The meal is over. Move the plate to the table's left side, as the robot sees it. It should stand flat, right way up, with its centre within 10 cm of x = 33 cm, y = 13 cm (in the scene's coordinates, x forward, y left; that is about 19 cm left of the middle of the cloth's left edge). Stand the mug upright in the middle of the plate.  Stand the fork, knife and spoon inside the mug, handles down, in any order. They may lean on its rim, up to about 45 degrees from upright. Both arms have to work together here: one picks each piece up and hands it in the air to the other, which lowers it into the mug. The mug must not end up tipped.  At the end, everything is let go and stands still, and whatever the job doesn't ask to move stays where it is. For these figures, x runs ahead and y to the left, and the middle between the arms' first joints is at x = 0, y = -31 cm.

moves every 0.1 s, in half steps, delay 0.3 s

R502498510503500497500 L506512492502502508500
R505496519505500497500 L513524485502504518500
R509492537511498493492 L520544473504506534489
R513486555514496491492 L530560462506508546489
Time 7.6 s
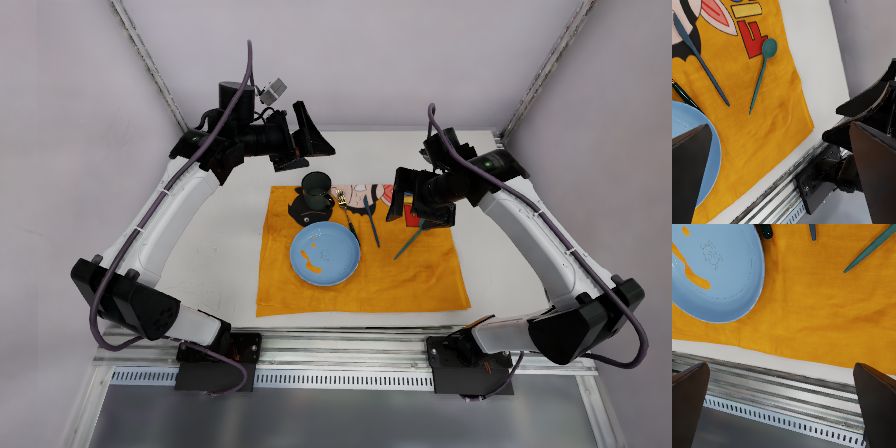C561 R540656342469589535594534496089 L493629368573547550564427474090

R516476570520496489487 L532568460511510555485
R518468578526496488493 L529570465512508559492
R520468577528496487490 L521568468514506560487
R520468577527496485494 L518564473516504560492
R521468581529496485489 L518558473518504559487
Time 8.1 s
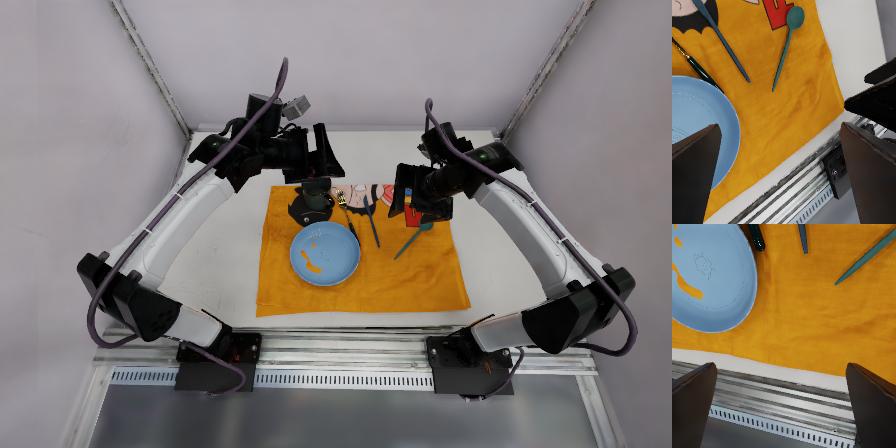C561 R541657347472589535595531498077 L499638360566560545575441470075

R521466583529496485493 L517552476520506559492
R521466583530496487490 L517550477520506559487
R521464583530496487494 L517550477518504559492
R520464586530496487490 L515550476518504559488
R520464586529496485493 L517550476518504559493
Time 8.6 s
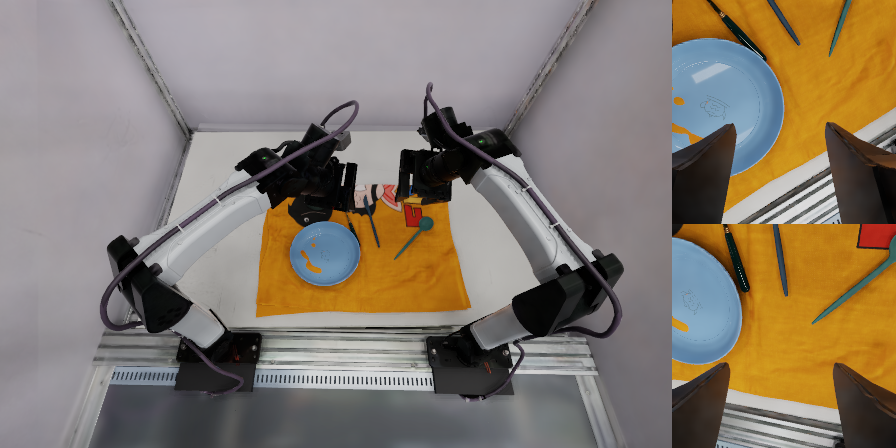C561 R544655358477587543597524503063 L507653351545578543587471461057

R516468568526496490495 L503530487516502543495
R517468564524498490493 L500524490516502542492
R515468558524498490494 L497516495517500537492
R516466560524498490495 L504514493516502535494
R512470553521498493500 L506510492513502528500
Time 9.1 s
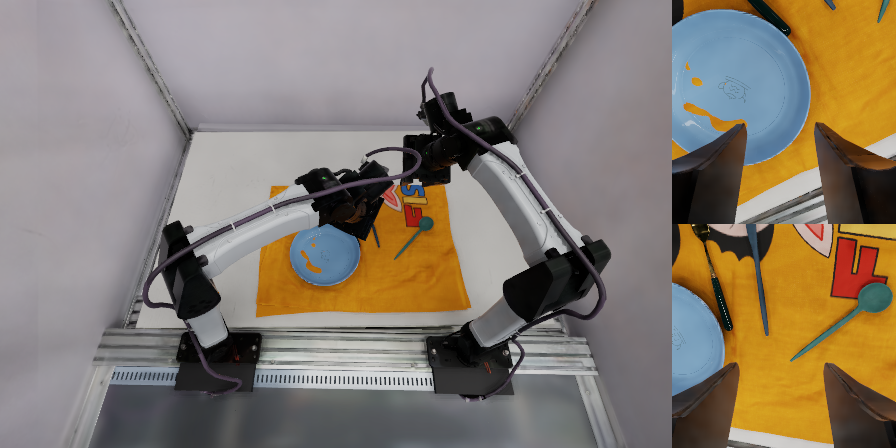C561 R547653368481584551598517507052 L514666343522587544588502453044

R511470549519500494494 L500510492510500526493
R511470547519500494494 L498502499511498522493
R510470545519500494500 L500500498513498520494
R512470542519500495500 L501502496510500518500
R511470540519502495500 L501502496510498516500
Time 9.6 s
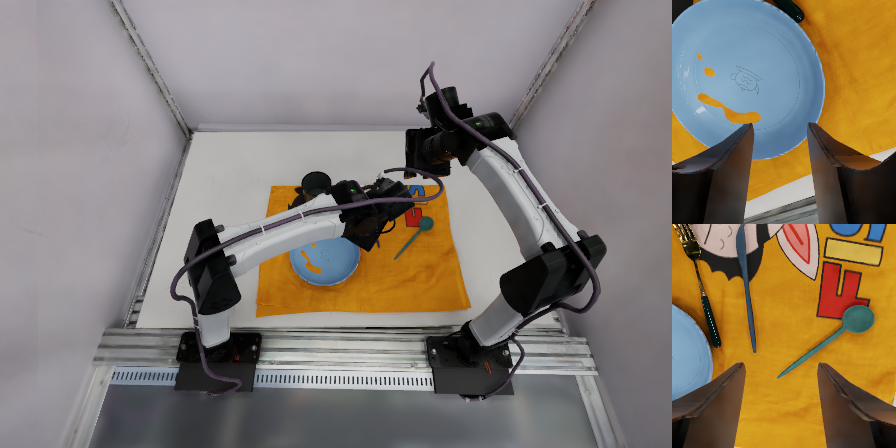C561 R548652373484582554599513510043 L515671340508588547585519451034

R509470541519502495500 L502498500510498516500
R509470541518502496500 L502498500510498516500
R508470541518500496500 L501496498509498514500
R509472537516500496500 L498494500509498512500
R507472531516502496500 L495488503508498508500
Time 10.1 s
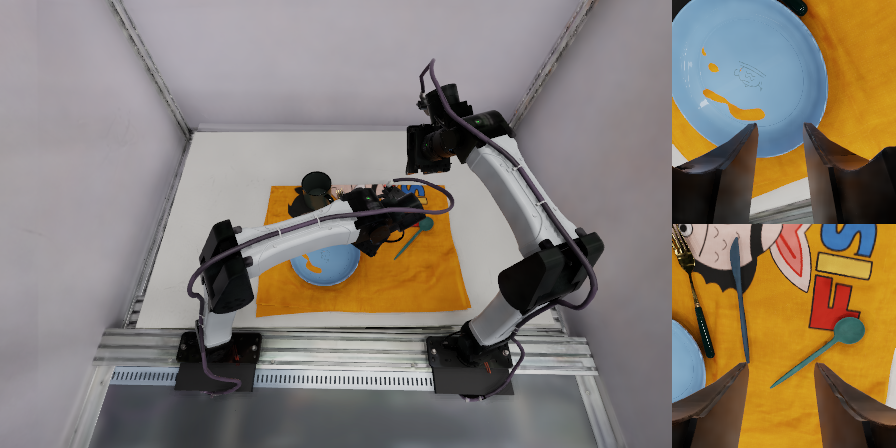C561 R549652376485581557599511511041 L517674338501588548582527450031

R507472529514502499500 L495486505510498506500
R506472527514502499500 L496484507509496504500
R506472527514502499500 L496484507509496504500
R506474525514502499500 L497486505507498503500
R505476523512502499500 L497494503
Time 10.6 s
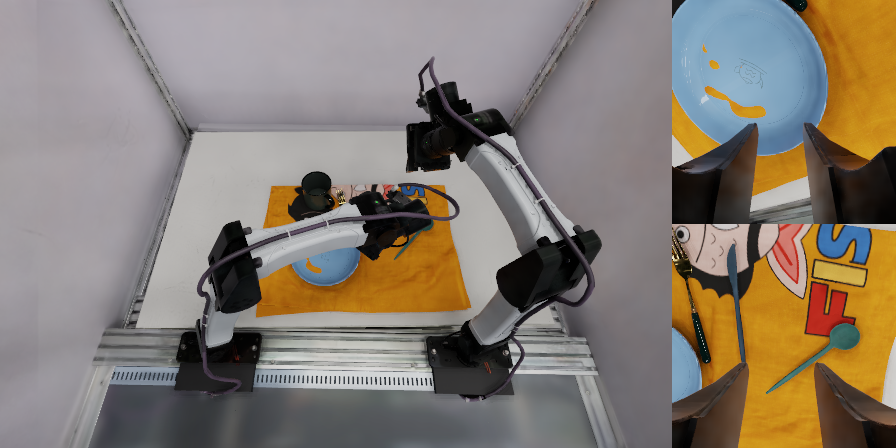C561 R549651377486580558599509512041 L517675337497587549581531450031

R504484518510502500500
R502492510
hold
hold
R499504496
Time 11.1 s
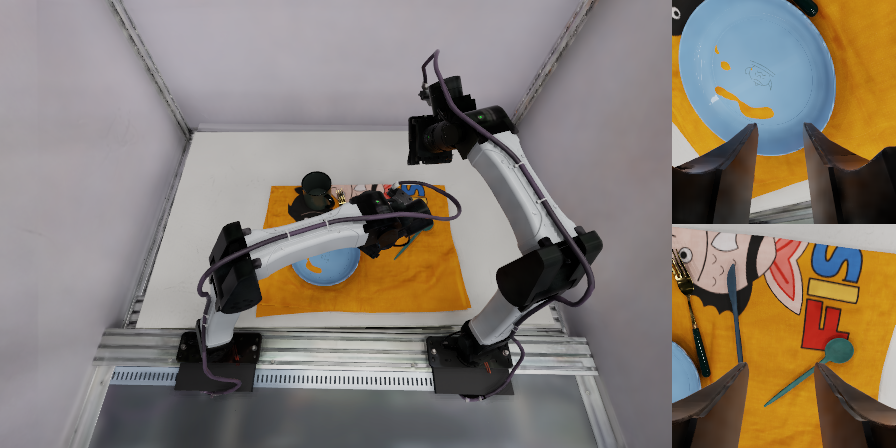C561 R550648380486577563599509511041 L517673338496585552581534452031

R499504496
R499504496
R499506496
R499504496
R499504496
R499504496
R499504496
R499504496
R499504496
R499504496
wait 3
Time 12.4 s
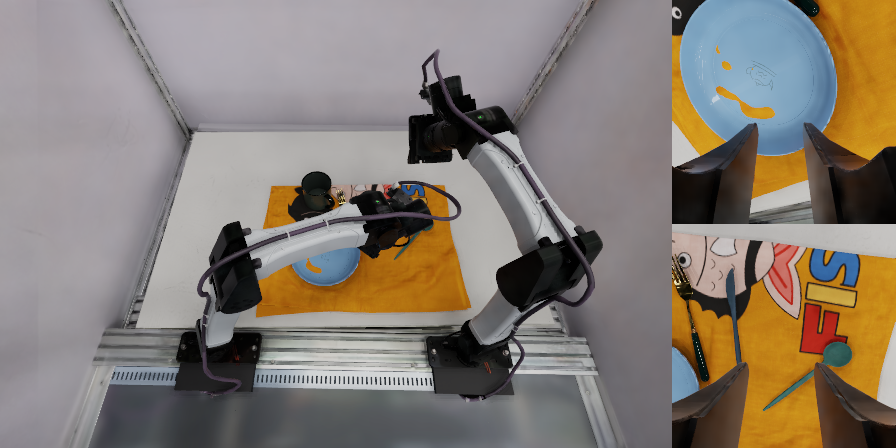C561 R550648381487576563599508511041 L517673338495585552581534452031

R500496500
hold
L504520489499502504500
L506542480496504511500
L509566467494506520500
L512582462495508524500
L510586463496508526500
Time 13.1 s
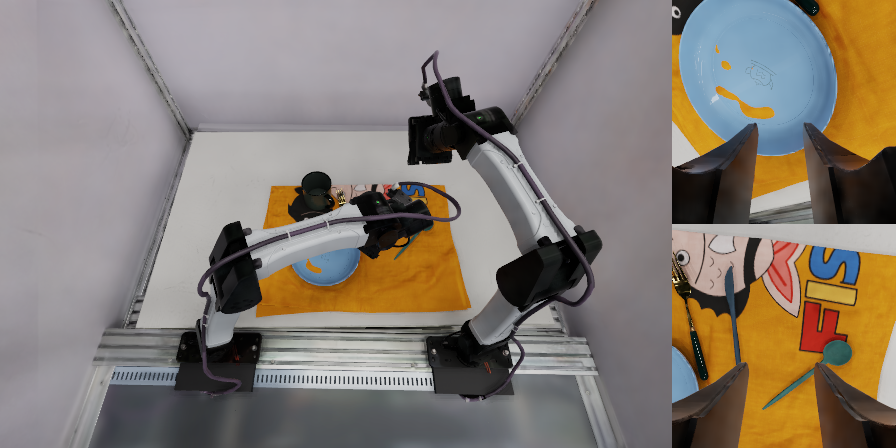C561 R550649381487577563599508511041 L517674338495585552580534451031

L501586469497506523494
L497578480499504521494
L495570487500502516495
L497546495503500512500
L493538504504500507500
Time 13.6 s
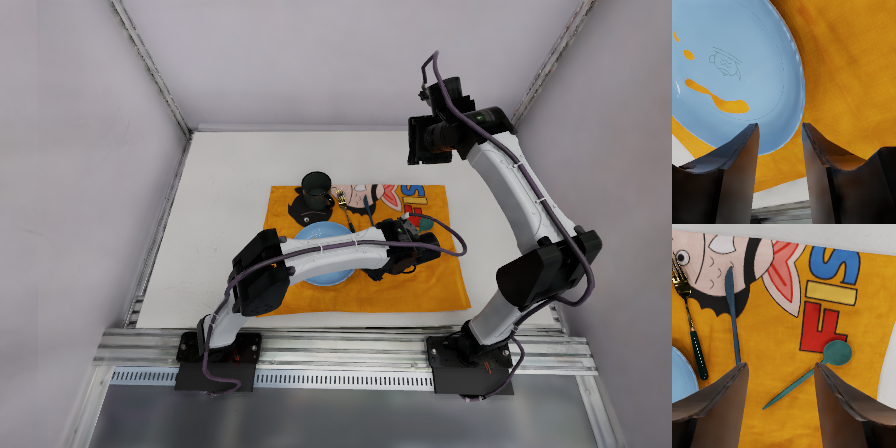C561 R550649381487577563599508511041 L519691330485587548571543444028

L490530511
L485530514
L486526518
L488520519
L492514520
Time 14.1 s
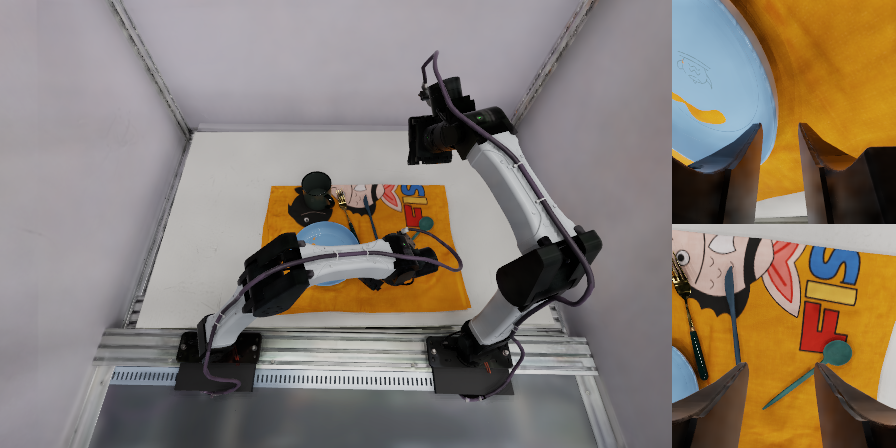C561 R550649381487577563599508511041 L518701328481587546567546442025

L490512521
L488510521
L487512522
L488508521
L492504518
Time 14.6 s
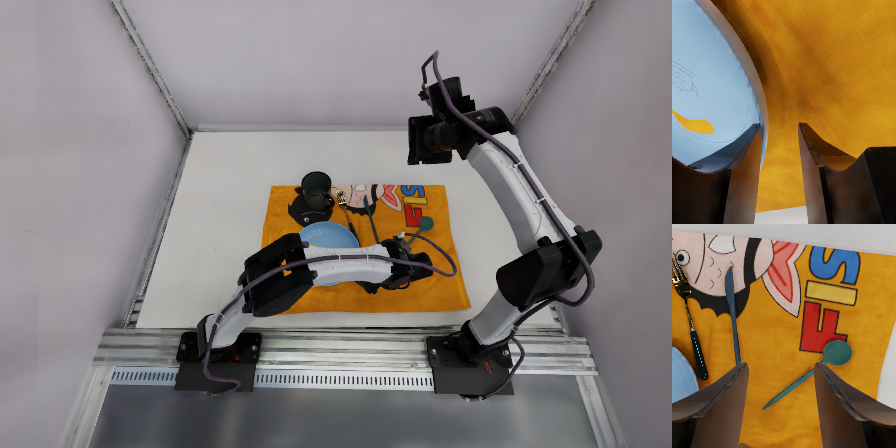C561 R550649381487577563599508511041 L517706328481586547567546442025

L493498516
L493496516
L493496514
L493496514
L493496512
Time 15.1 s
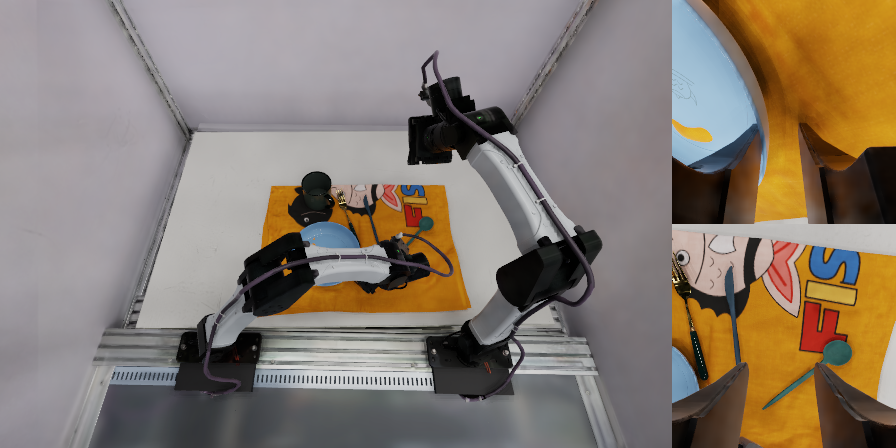C561 R550649381487577563599508511041 L516708329481586547567547442025

L492496510
L493496506
L497496503
hold
hold
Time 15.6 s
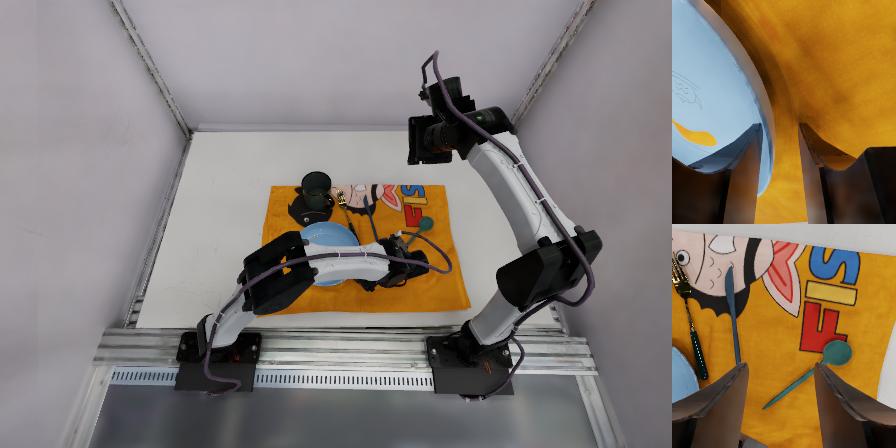C561 R550649381487577563599508511041 L516708330481586548567547443025

hold
hold
L500498500500500502475
L500498500499500502475
L500498500498500500485
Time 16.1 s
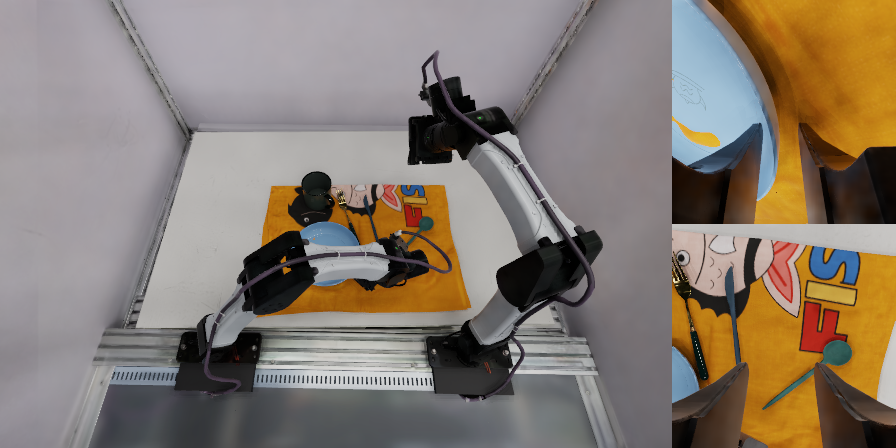C561 R550648381487577563599508511041 L515708330481585548567548443025

L503502497
L503500497
L503502497
L503476497
L503452497
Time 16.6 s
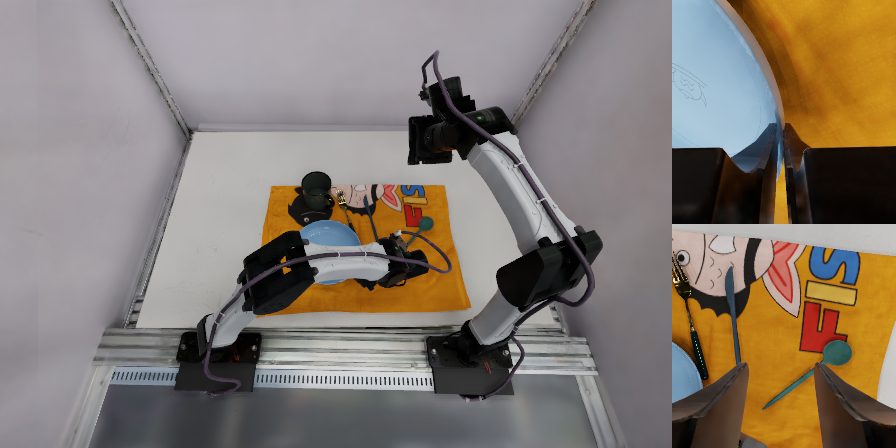C561 R550648381487577563599508511041 L515707331480585549566549443005

L482428494
L457412493500498500496
L424424493500494500496
L402436494501492498496
L392460496500490500496
L397478507500488500496
L410488521503488495496
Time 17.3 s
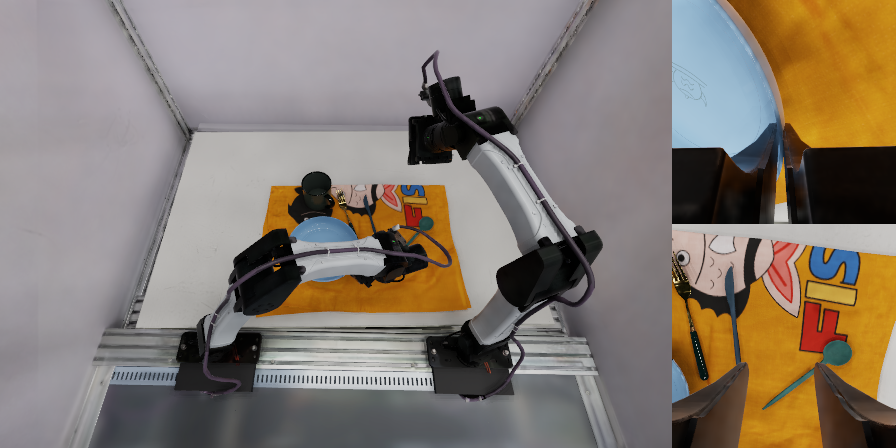C561 R550648381487577563599508511041 L511699330479585548567548443005

L416490528503488493496
L417488534504488493496
L423486538504488493496
L423490540504488493496
L445492527505494495496
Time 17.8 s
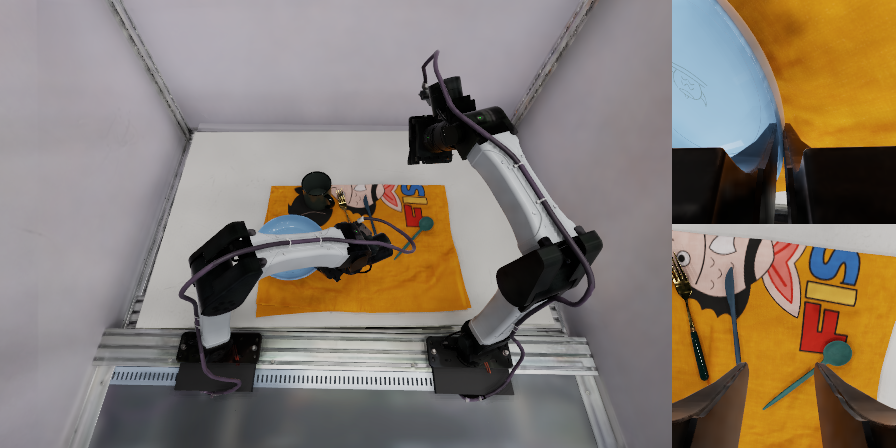C561 R550648381487577563599508511041 L490697332472585544571549450005

L445492527505494495496
L441492530505494495496
L426492536505490495496
L441490530503492495496
L443492530503494495496
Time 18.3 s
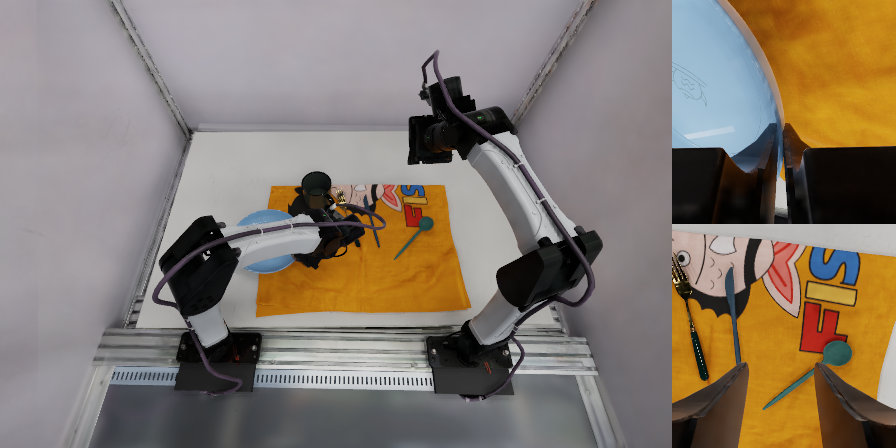C561 R550648381487577563599508511041 L476697339469585542576549457005

L443494530503494495496
L428498533503492495496
L440494526505492497496
L443492528505494497496
L444494532505496497496
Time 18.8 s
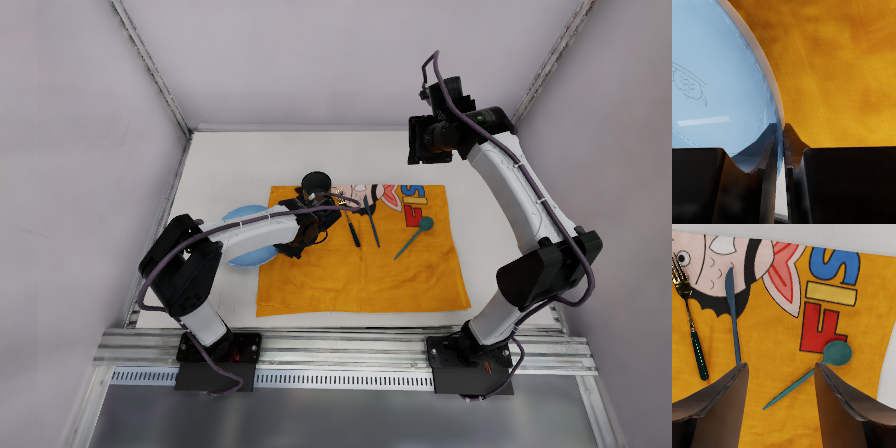C561 R550648381487577563599508511041 L463697345466586538580548463005

L429496539505492497496
L441494530505494497496
L443494530507494496496
L446494533507496496496
L431494541507492494496
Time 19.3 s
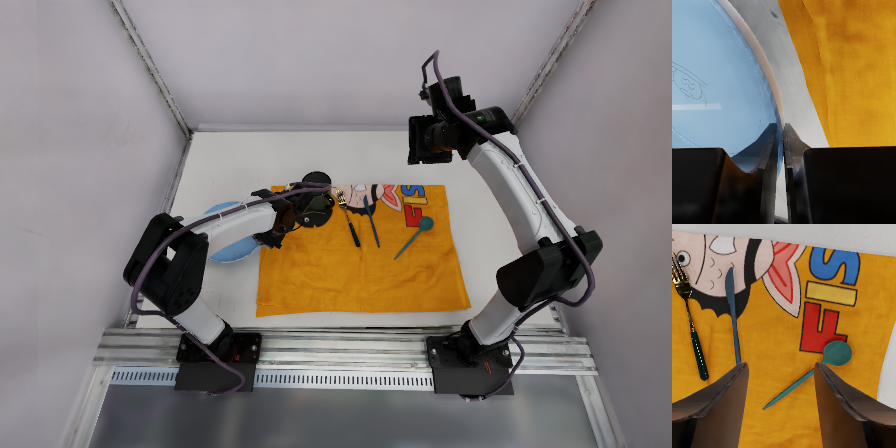C561 R550648381487577563599508511041 L448697351462586534583548471005

L444494533507494496496
L446500533507496496496
L454506533507498496496
L451512536507496496496
L457512528506496499496
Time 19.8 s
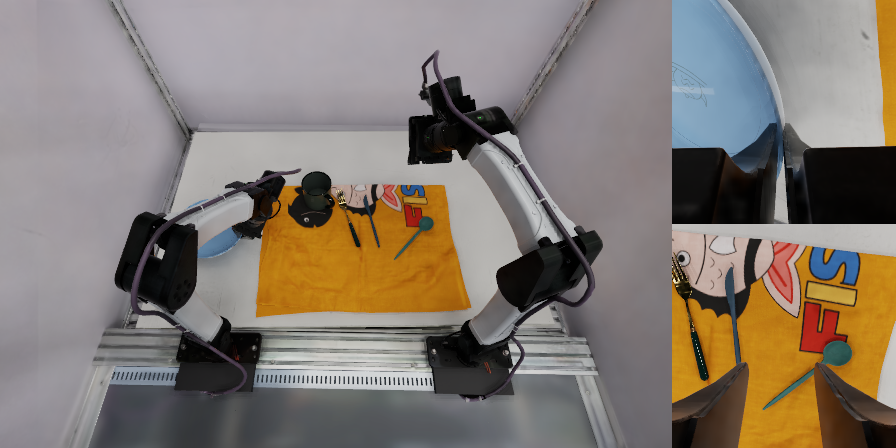C561 R550648381487577563599508511041 L435698356459586531585548479005

L476526520
L493536516
L497540513503504497496
L494538512
L494530512
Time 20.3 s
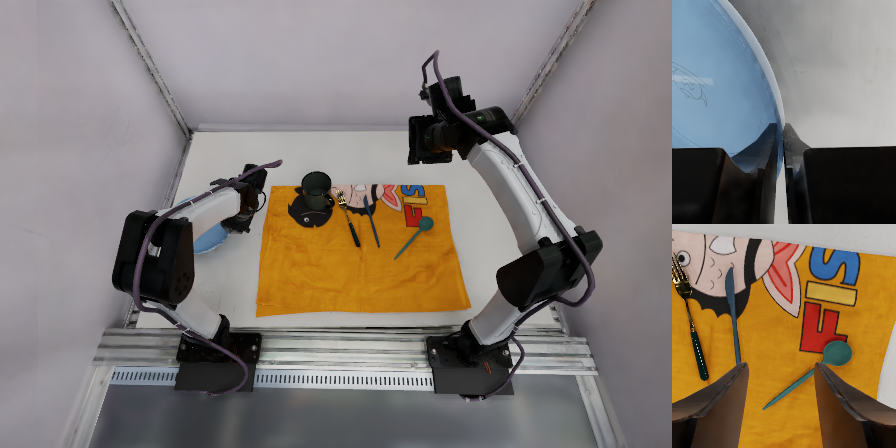C561 R550648381487577563599508511041 L427699360459586531586548483005

L496526511506500499496
L498526511
L496526509
L496526507
L496518507
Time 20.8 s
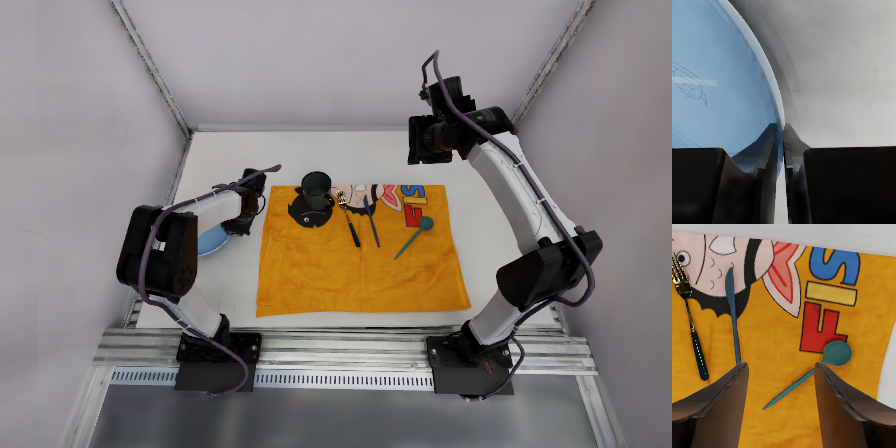C561 R550648381487577563599508511041 L426704361459586530586547482005

L499514506
L499510506
L501508504
L501508504
L500508502
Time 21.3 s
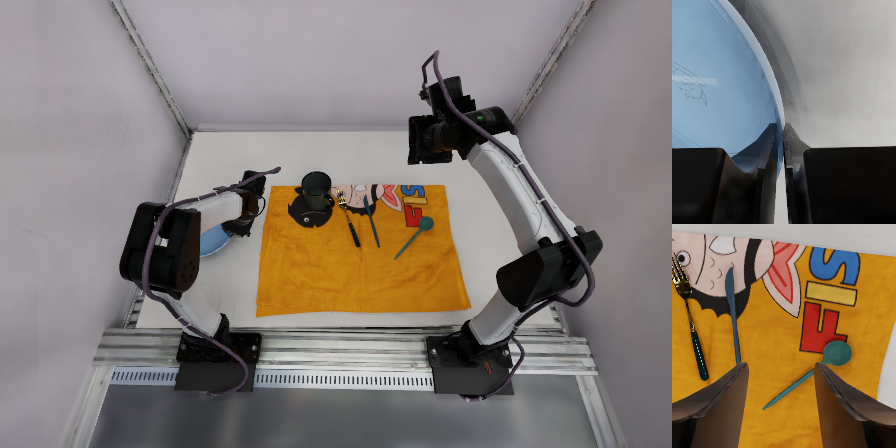C561 R550648381487577563599508511041 L425707361459586530586547483005

L500508502
L500506502
hold
hold
hold
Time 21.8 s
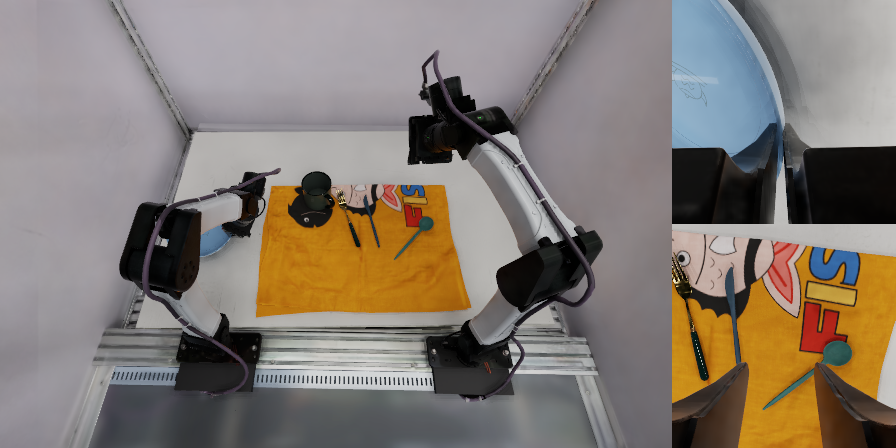C561 R550648381487577563599508511041 L425707362459586532586547483005

hold
hold
L500500498498500500514
L500500498498500500513
L500500498498500500512
hold
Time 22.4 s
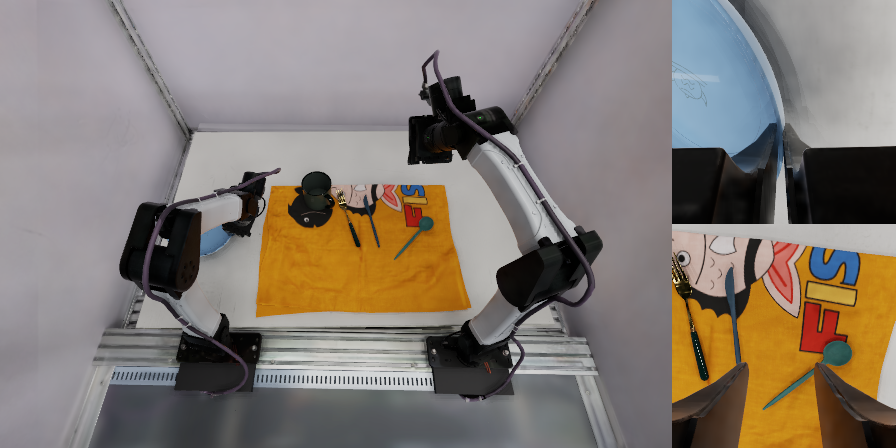C561 R550648381487577563599508511041 L425708362459585533586547483005

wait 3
L511478495
L523456495
L547422499501500498500
L569390513509498494500
L592380532514498482509
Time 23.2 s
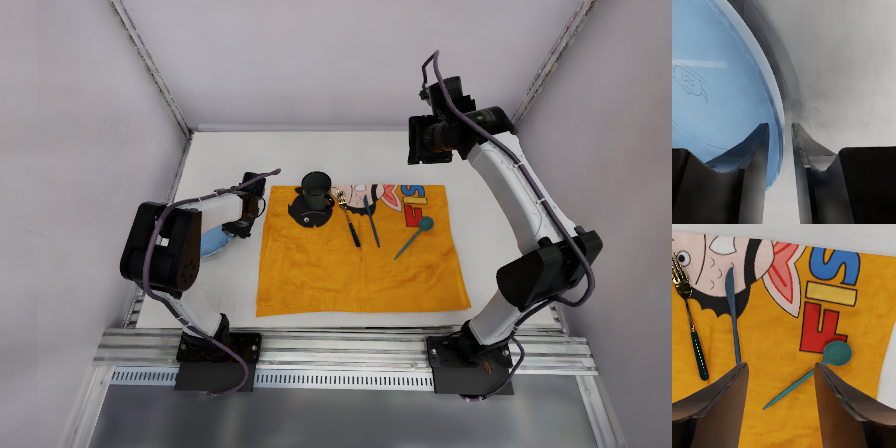C561 R550648381487577563599508511041 L425708361459586530586547482017

L600384541516496474509
L593408538514494470515
L592430532511494467509
L586450527507496470506
L589462531505498468508
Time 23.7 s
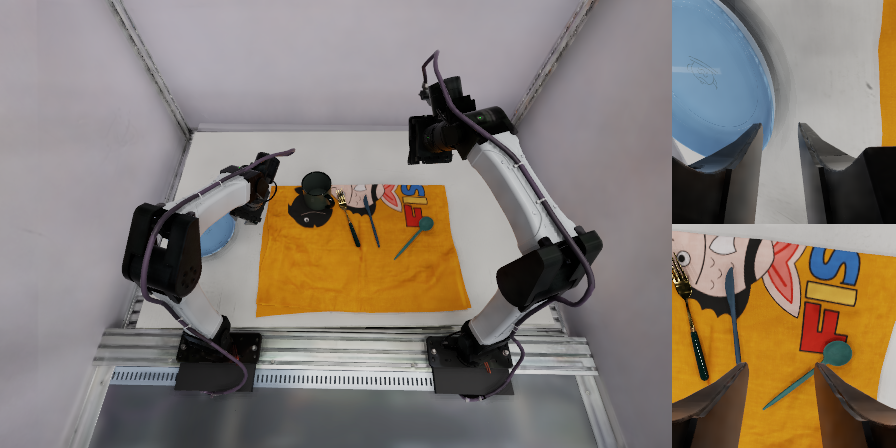C561 R550648381487577563599508511041 L437692367465587534589543483026

L593466536505498468508
L595466539507500468506
L598466541508500465507
L600466541508500465506
L597470539508500465505
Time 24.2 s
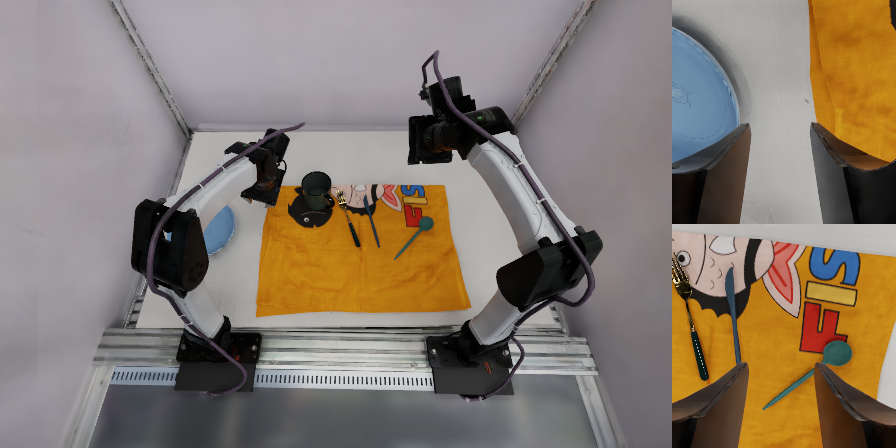C561 R550648381487577563599508511041 L451683375478590539595529487040

L579476531508500473500
L571480525507500476506
L563480522507500478506
L564478526507500478500
L561478523508500480500
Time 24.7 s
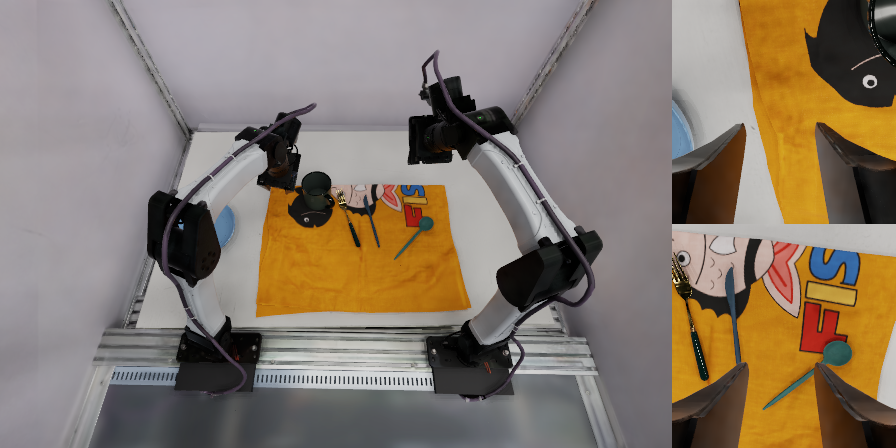C561 R550648381487577563599508511041 L463679382492590542598515488047

L556478522508502482500
L551480517508502482500
L547480518509502484500
L547478518509500484500
L549476524510502483500
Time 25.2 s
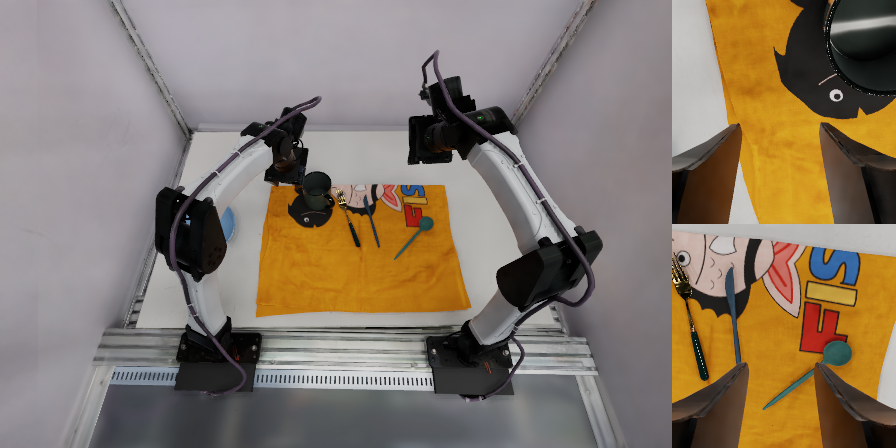C561 R550648381487577563599508511041 L469678385498590543599507489051

L548476522511502485500
L543478519509502488500
L539478516509502488500
L536480514510502489500
L532480513508502490500
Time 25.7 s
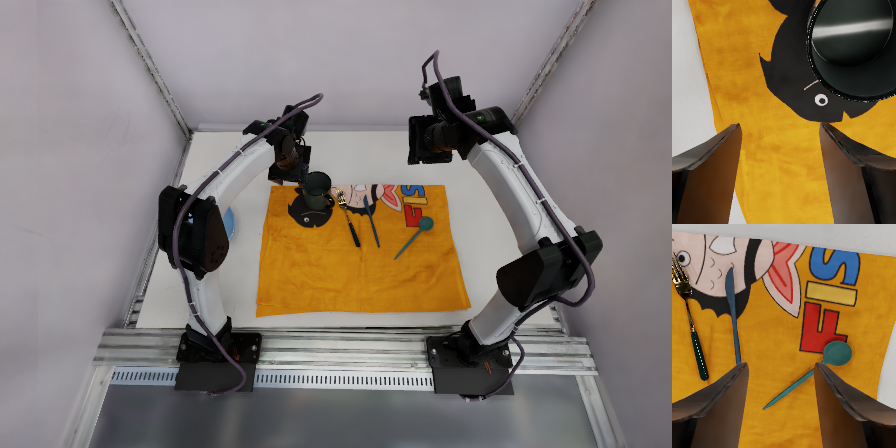C561 R550648381487577563599508511041 L472678386501590543599504489051

L532480513508502490500
L532480513508502490500
L527482510508502492500
L518488508507502494500
L510494506
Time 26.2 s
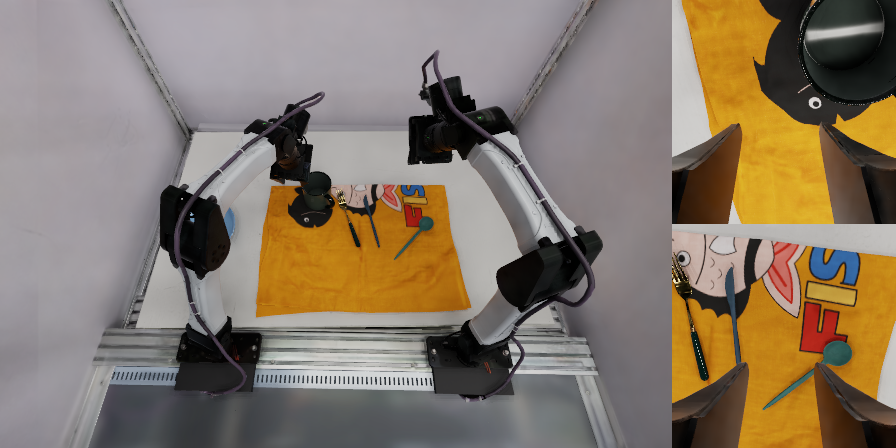C561 R550648381487577563599508511041 L473677387503590544599502489051

L501494504
L498496500
L498496499
L498498499
L498498499
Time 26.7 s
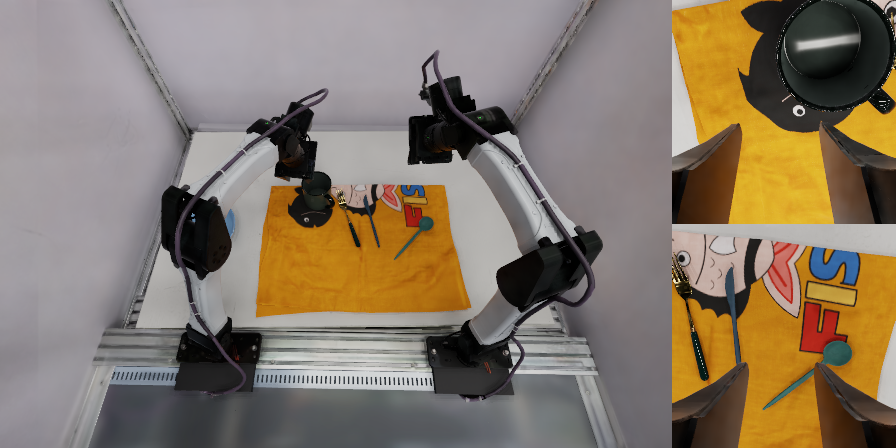C561 R550648381487577563599508511041 L477676388506588547599500488051

L498498499
L498498499
L498498499
L498498499
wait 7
L500508510494504501500
L501518522488510503500
L506536544479520505500
L511564557469530507500
L500594545463528511500
L490604519463524511500
L487588495469520509500
L491564488479514505500
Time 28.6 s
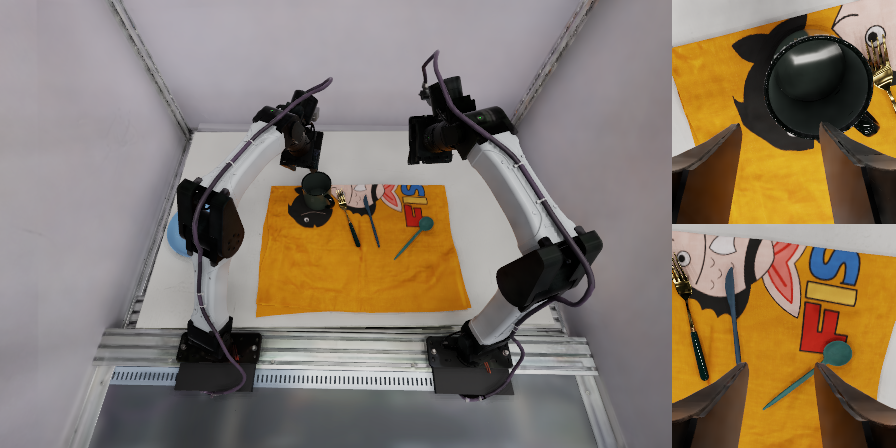C561 R550648381487576563599508511041 L481676398510589544598499481051

L495548495488510501500
L493546497492506500500
L493552497492504500500
L491554496492502502500
L491548498494502501500
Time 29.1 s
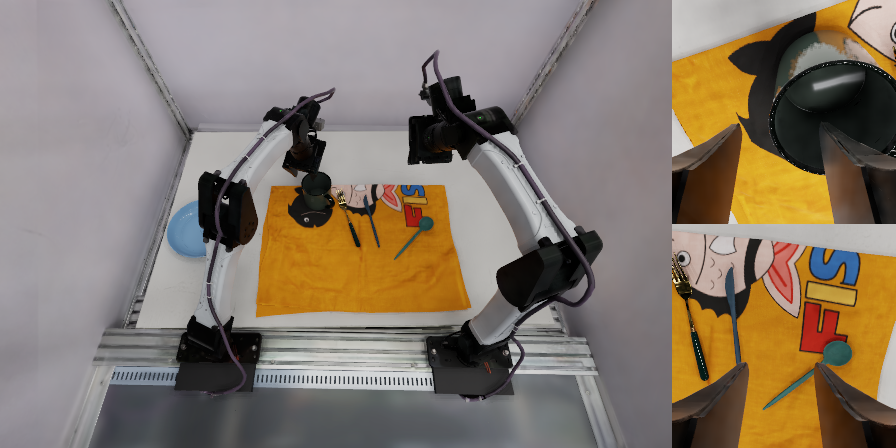C561 R550648381487576563599508511041 L480687399509594533596500473051

L492544500
L492540500
L492532502
L492526502
L492522500
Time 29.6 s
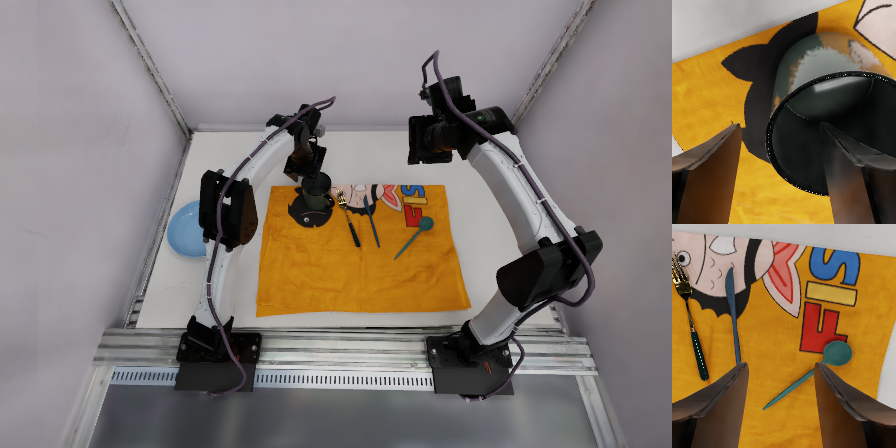C561 R550648381487576563599508511041 L480693399509594532596500473051

L491522498494502501500
L491522496494502501500
L491522496492502502500
L491522496492502502500
L491520496494502501500
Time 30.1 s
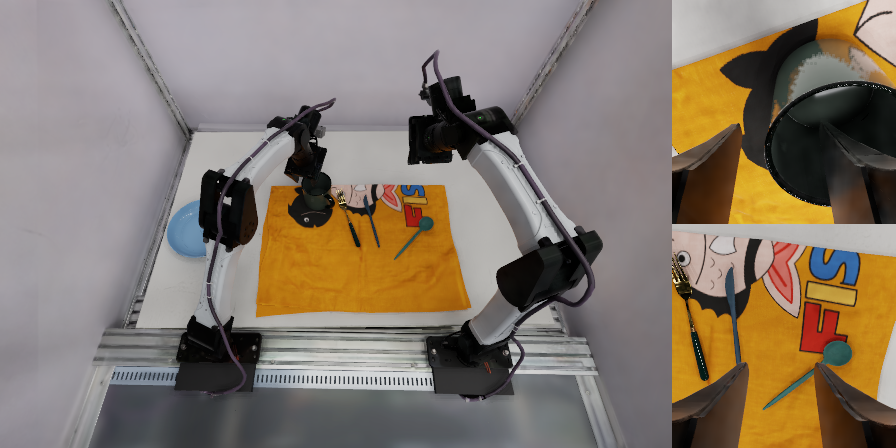C561 R550648381487576563599508511041 L480694399509594533596500472051

L495520495494500501500
L499516494
L501512494
L501508496
L501502496
